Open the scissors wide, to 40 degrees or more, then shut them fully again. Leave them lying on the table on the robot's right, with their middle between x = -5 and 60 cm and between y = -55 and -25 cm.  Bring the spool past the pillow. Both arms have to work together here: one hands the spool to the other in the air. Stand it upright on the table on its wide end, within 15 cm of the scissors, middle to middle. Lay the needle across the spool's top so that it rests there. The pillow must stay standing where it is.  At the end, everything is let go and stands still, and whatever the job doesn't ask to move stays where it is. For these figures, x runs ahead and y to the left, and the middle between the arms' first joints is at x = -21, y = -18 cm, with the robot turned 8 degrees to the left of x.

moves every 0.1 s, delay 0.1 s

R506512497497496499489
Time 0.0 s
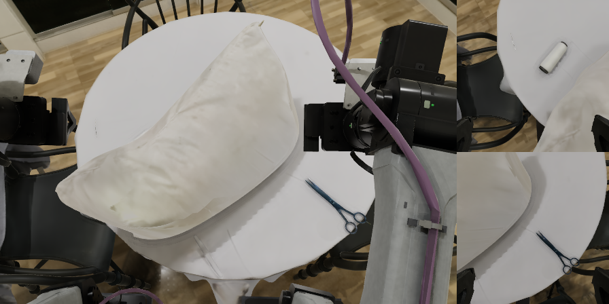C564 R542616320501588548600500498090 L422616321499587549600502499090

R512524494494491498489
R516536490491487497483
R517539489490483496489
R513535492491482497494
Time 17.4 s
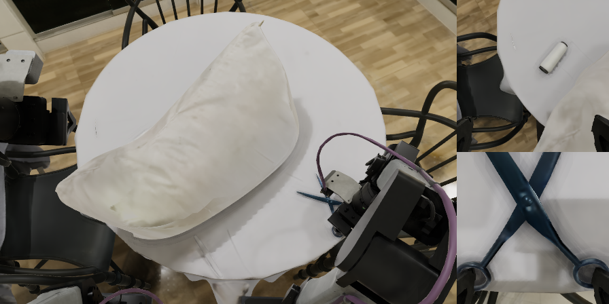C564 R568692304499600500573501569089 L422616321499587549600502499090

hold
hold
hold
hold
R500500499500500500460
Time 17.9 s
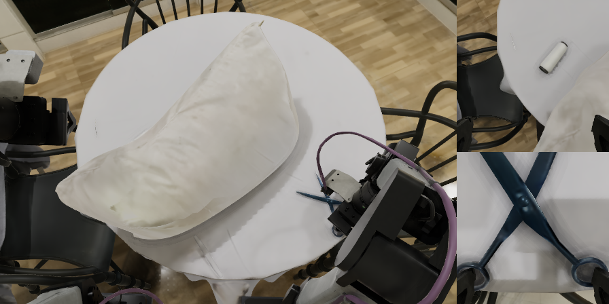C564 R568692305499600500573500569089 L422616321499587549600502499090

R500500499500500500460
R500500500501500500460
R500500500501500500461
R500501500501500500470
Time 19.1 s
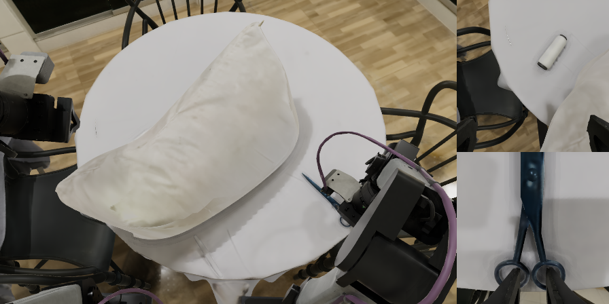C564 R569692305500600500573500568019 L422623325503591541600500492081

R499491499 L508523520493516497494
R499484499 L509523521494517497494
R498481499 L509521520494516496500
R499473499 L510527521493517496494
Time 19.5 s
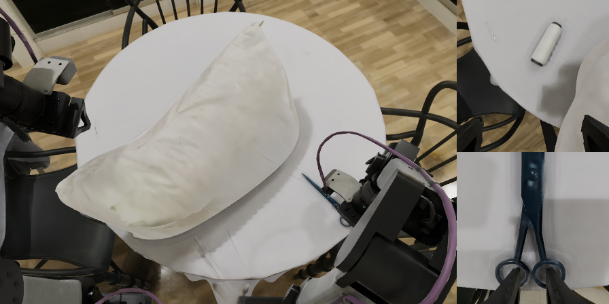C564 R568691305500600500573500568019 L423633332511595529598495479074

R500469499 L511529522492518495494
R500470497 L511526520493517496500
R498477496 L511529520492518495490
R496486494 L512530519491519495490
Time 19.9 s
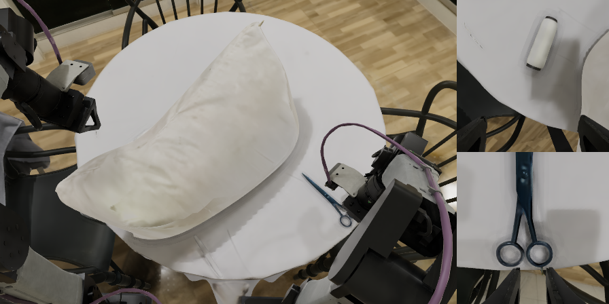C564 R569684306501600502573498568019 L424644339517597517594489466066

R496491494498499502500 L511525516493517495495
R497492496 L512528514491518495500
R498492497 L512531512489519495500
R498492497 L512527511490517495500
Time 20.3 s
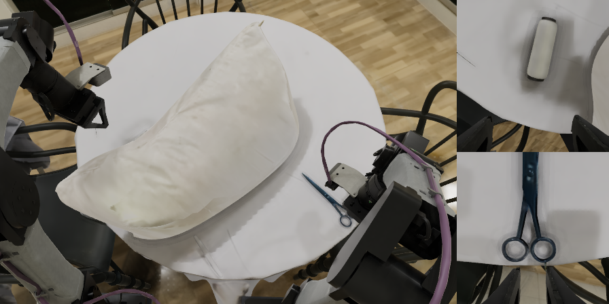C564 R569683305500600501573499569019 L425654346521598506587484453059

R499492498 L513531506490516495500
R500494500 L513529499490514495500
R500497500 L513526498491512495500
L512524498492510495500
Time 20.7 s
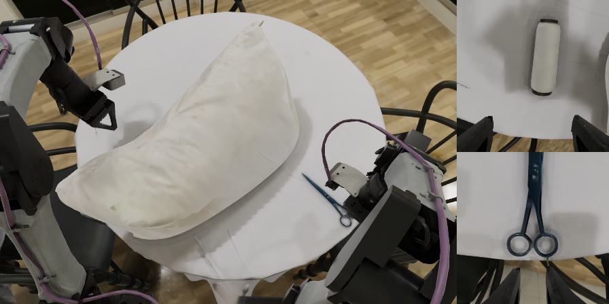C564 R568681304500600501572500569019 L427664350523597496579479443059

L511515496494507495500
L511511495495505496500
L511509495497503496500
L511511495497503496500
